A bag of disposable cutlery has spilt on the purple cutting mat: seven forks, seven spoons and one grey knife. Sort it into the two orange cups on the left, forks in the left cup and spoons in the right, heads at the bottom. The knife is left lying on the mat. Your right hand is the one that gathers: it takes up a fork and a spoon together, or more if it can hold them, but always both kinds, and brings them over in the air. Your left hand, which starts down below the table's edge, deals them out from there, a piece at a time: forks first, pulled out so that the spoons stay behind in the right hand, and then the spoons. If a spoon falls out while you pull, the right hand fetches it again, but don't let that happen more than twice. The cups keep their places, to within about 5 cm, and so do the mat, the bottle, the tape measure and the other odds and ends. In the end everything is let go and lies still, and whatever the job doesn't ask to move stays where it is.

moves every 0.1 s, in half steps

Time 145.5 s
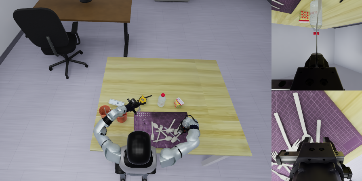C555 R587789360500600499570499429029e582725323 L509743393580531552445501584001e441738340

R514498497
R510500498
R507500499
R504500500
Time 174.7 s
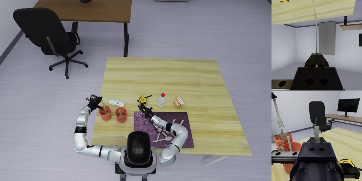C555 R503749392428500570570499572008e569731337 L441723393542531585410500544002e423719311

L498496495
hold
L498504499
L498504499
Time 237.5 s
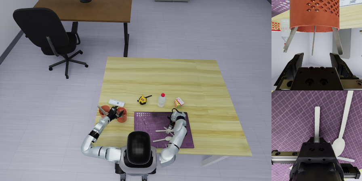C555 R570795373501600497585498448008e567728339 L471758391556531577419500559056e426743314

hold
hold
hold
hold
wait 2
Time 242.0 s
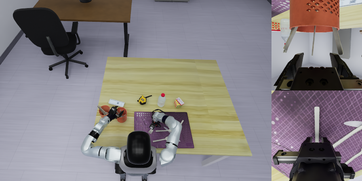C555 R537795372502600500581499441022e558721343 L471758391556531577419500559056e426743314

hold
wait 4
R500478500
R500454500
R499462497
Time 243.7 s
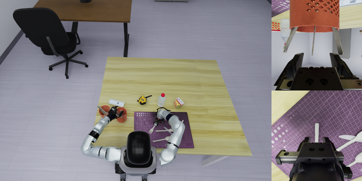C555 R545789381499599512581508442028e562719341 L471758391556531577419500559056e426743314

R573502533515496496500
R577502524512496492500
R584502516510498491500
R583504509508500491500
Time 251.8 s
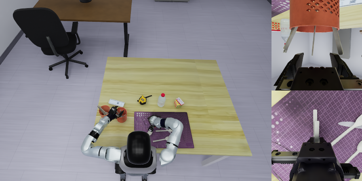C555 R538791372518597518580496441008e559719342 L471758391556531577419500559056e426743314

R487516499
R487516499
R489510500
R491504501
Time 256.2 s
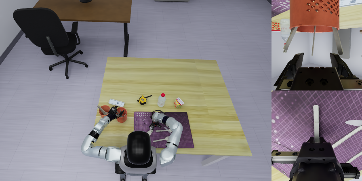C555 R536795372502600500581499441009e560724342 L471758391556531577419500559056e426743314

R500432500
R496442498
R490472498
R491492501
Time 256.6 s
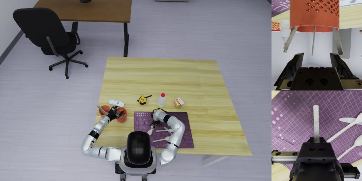C555 R537788371503600499581497441009e561719341 L471758391556531577419500559056e426743314

R494494504
R494494504
R494494504
R494494504
R497496503
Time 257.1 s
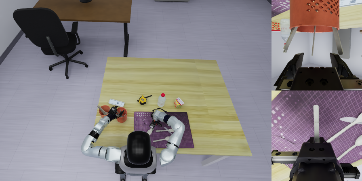C555 R536788371502600499581498441008e562718341 L471758391556531577419500559056e426743314

hold
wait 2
R512474523514498493492
R523448542528496486492
R530430556538492482492
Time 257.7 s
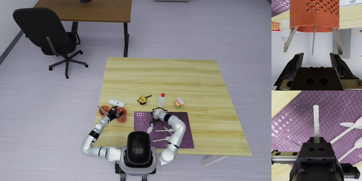C555 R538781376505599510582502442008e562715340 L471758391556531577419500559056e426743314

R534428558541488480492
R530422558540486482492
R524418560540484482492
R518418560541482485492
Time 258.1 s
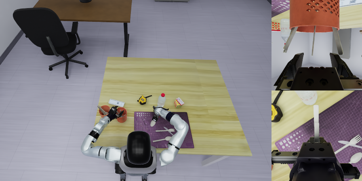C555 R542766387512593535586508450008e563707337 L471758391556531577419500559056e426743314

R514418558540480487492
R507444555540478489492
R501470553540478489492
R495488552540478489492
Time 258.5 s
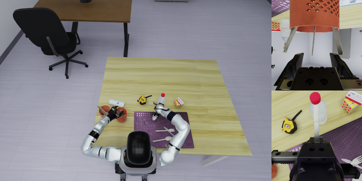C555 R542756396511581558592514464008e564705336 L471758391556531577419500559056e426743314

R490492548541476491492
R486494544539474490492
R476494540538472492492
R472492536538472492492
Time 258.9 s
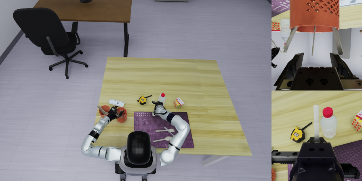C555 R539755404503565576597517481008e565707336 L471758391556531577419500559056e426743314

R466490529537468494492
R460488522537468494492
R455488518536466496492
R452486510536466496492
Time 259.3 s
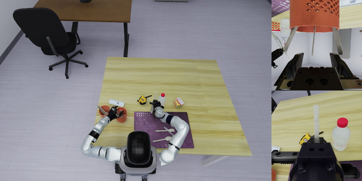C555 R532753407489548587598518503008e565710338 L471758391556531577419500559056e426743314

R448486504536464496492
R445486496534462497492
R443488491533462499492
R442488484531462498492
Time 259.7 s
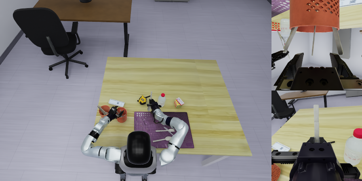C555 R525751407473532591596516523008e565713339 L471758391556531577419500559056e426743314

R438490478531460498492
R438490471531460498492
R439492465530460500492
R445494461529462499492
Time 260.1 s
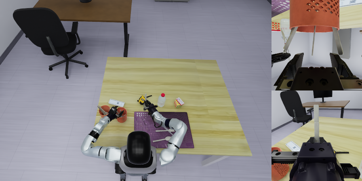C555 R514749402450515585587509549008e564717340 L471758391556531577419500559056e426743314

R453496463524466499492
R460498466519472497492
R469500471516476498492
R474504474512480498492
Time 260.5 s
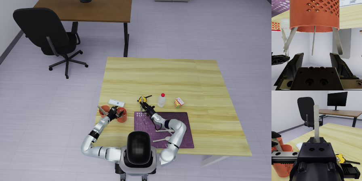C555 R508748397437505578578503563008e564720340 L471758391556531577419500559056e426743314

R482506477509484499492
R483506480507486499492
R484506482507486499492
R484508482505488498492
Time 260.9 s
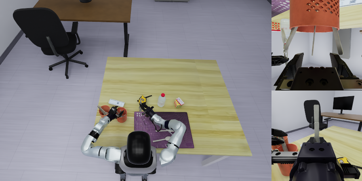C555 R506747395432501573573501568008e564721341 L471758391556531577419500559056e426743314

R484508480505488498492
R486508483504490500492
R490510487503492499492
R494508493
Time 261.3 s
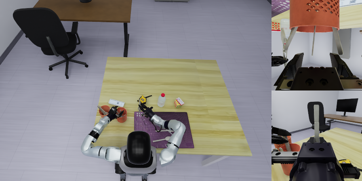C555 R504747393429500571571499571008e563722341 L471758391556531577419500559056e426743314

R496508494
R498508495
R498508495
R497506497
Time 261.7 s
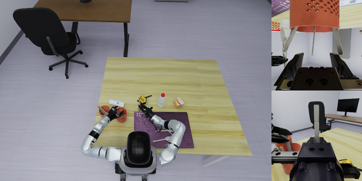C555 R504748393428500570570499572008e563722341 L471758391556531577419500559056e426743314

R499504497
hold
hold
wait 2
L504496502e500500504
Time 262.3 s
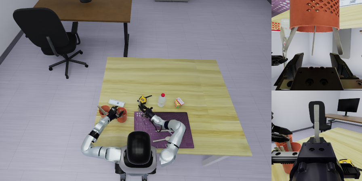C555 R504748392428500570570499572008e563722341 L471758391556531577419500559056e426743315

L514490508499502497500e504502515
L530480517500506496500e511504531
L546472524499510493500e518502545
L559466525497516492500e524498556
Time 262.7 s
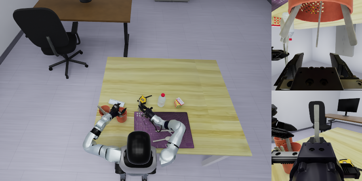C555 R504748392428500570570499572008e563722341 L478752394561527574423501563056e428743320

L572462524494520493500e531492565
L584458518493522497500e536484570
L592456509493526501500e540476569
L591456500494526504500e542468564
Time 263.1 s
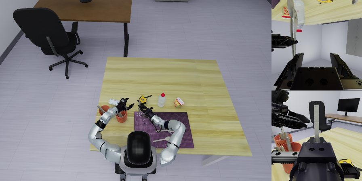C555 R504748392428500570570499572008e563722341 L494741398572525565433502574056e435740333

L586460493495526507500e542464555
L575466488496522509500e538464544
L557476488496518509500e532470533
R494504498 L542484488498514506500e522480520
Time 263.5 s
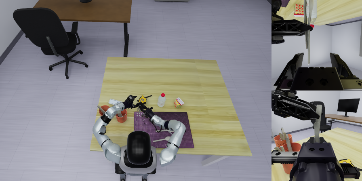C555 R504748392428500569569499572008e563722341 L506734396579529555443499582056e441734340

L518498494497506503500e511490509
L506502496
L506498496
L505498498
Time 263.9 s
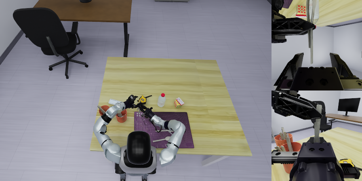C555 R503749392428500569569499572008e563722341 L507735396579530553444500583056e442733341

L503498497
L503498497
L503498499
hold
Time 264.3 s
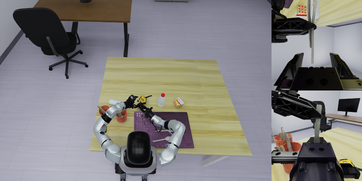C555 R504749392428500569569499572008e563722341 L507734395579530553445500583056e442733341

hold
hold
hold
L500500500500500500460
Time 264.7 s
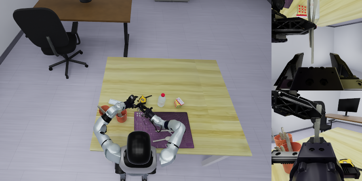C555 R504749392428500569569499572008e563722341 L507734395579530553445500583049e442733341

L500500500500500500460
L500500500500500500460
L500500500500500500477
L498500504501498503493
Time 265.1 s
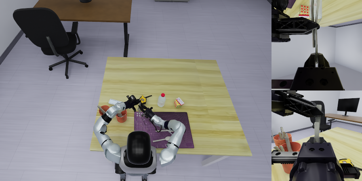C555 R504749393428500570570498572008e563722341 L508735394581531551446501584003e442733341

L496498505
L496498505
L497500503
L496500505
L497500503
L497500503
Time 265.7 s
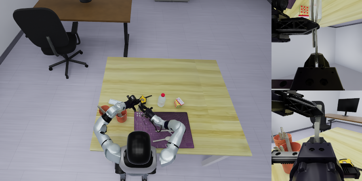C555 R504749393428500570570498572008e563722341 L508734394580531551446501584003e442733342

hold
hold
L491488511e501490503
L471462531e502468505
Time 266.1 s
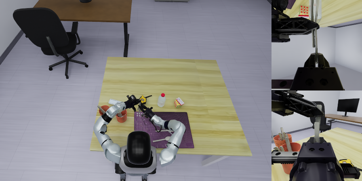C555 R504748393428499570570499572009e563722341 L508734395581532550447501585003e442732342

L452438547e506450507
R502508501 L445436548503494497498e503452503
R504520500494502493491 L454452541506488496498e498472499
R505530498492502492491 L465466531510486498498
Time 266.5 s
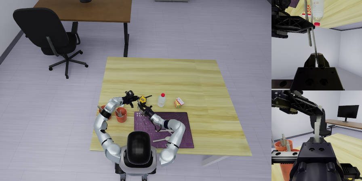C555 R503743393428493569569498572009e563721341 L505729397584534543452506588003e444726343

R507534499491502492491 L470472531513484499498
R509534499491502492492 L470472529513484499498
R509534499491502492492 L470472529513484499498
R510534498491502492492 L470472529513484499498
R510534498491502492492 L473472528513484499498
R508534497491502492492 L473472528513484499498
R509534499490502493492 L473472528513484499498
R509534499491502492492 L473472528513486499498
R509532499492502492492 L473472528513486499498
R510532498492502492492 L473472528513484499498
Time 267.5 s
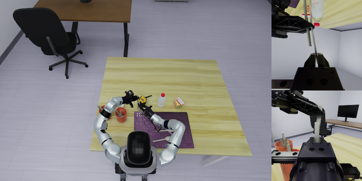C555 R502743393428493569569498572009e563721341 L505729397584535543452507588003e444726343

R509534499492502492492 L473470528515484500498
R509532499492502492492 L473470528515484500498
R509532499492502492492 L500500500500500500498
R510534498491502492492
R509532499491502492492 L497496503
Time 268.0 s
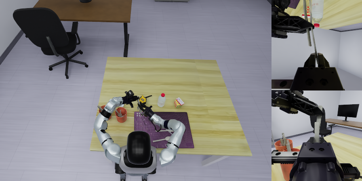C555 R502744393428494569569498572009e563722341 L505730397583535543452507587004e444726343

R509528499492502494492 L497492503
R509526499493504495492 L496488505
R509526499494502493492 L496488505
R511526500494504493492 L496486505
R510526502494504493492 L496488505
R510526502494504493492 L496490505
R509526499494502493492 L496494505
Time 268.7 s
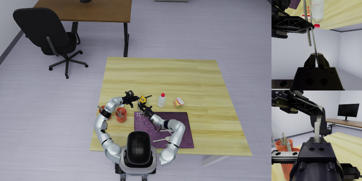C555 R502744393428494569569499572009e563722341 L505730397583535542452507588004e444726343

R509526499494502493492 L496498505
R509526499492502492492 L496500505
R509526499492502492492 L497502503
R509528499492502492492 L497504503
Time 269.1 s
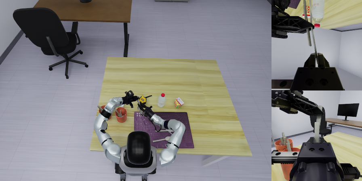C555 R503744393428495569569499572009e563722341 L505730397584535542453507588004e444726343

R508526501494502493492 L497504503
R508524501493502495492 L496504505
R508524501493502495492 L496506505
R507526499493502495492 L496506505
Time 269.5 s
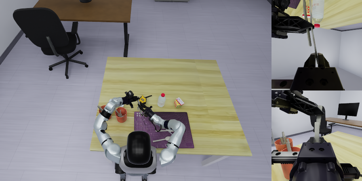C555 R503745393428495569569498572009e563722341 L505731397584534542453507588004e443727343

R507524499494502493492 L496508505
R507524499494502493492 L496506505
R508524501494502493492 L496506505
R508522501493502495492 L496504505
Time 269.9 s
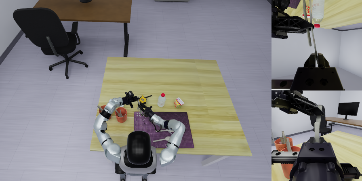C555 R503745393428496569569498572009e563722341 L505731397584534542453507588004e443727343

R508522501493502495492 L496504505
R508522501493502495492 L496504505
R507522499496502494492 L497504503
R507522499496502494492 L496504505
R508522501496502494492 L497504503
R506522501493502495492 L496504505
R507522499493502495492 L497504503
R507522499493502495492 L496504505
R506522501496502494492 L497502503
R506522501495502496492 L496502505
R508520501495502496492 L496502505
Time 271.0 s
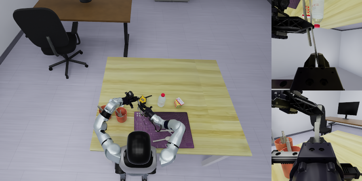C555 R503745393428496569569499572009e563722341 L505731397584534543453507588004e443727343

R507522499493502495492 L496502505
R505522498493502495508 L497502503
R506522501496502494500 L497502503
R506520501496502494500 L497502503
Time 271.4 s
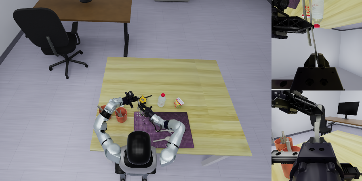C555 R503745393428496569569499572009e563722341 L505731397584534543453507588004e443727343

R506520501496502494500 L497502503
R507520499495502496500 L497502503
R507520499495502496500
R507520499495502496500
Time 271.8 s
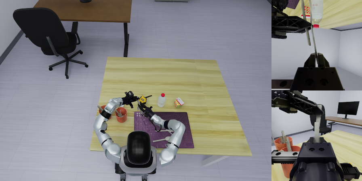C555 R503746393428497569569499572009e563722341 L505731398583534543452506587004e443727343

R506518501496502494500
R506518501496502494500
R506512501 L506504492496504498500
R503490503 L522510479492512499500
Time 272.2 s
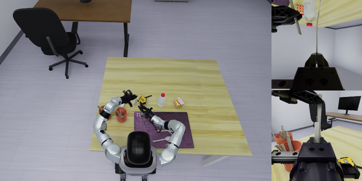C555 R503750392428502569569499572009e563722341 L502730401580533550446503584002e443727342

R501488503 L519510482494510499500
R499490502 L512508488496508500500
R499492502 L508504492
R499492502 L503504497
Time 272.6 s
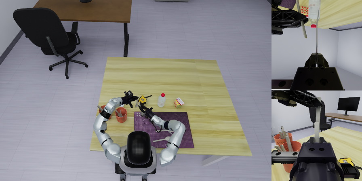C555 R504749392428501570570499572009e563722341 L504731399582534545450505587002e443727343

R497494501
R498496499
hold
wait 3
L492500509504496500500e498504499
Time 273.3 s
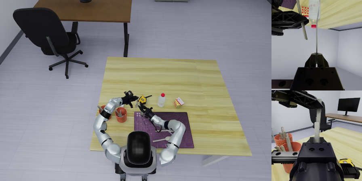C555 R503749392428500570570499572009e563722341 L504731399582534545450505587002e443727343

L476502527512488498500e493512495
L467502532513484499500e492514494
L475498524511488500500e493510495
L484496513506492501500
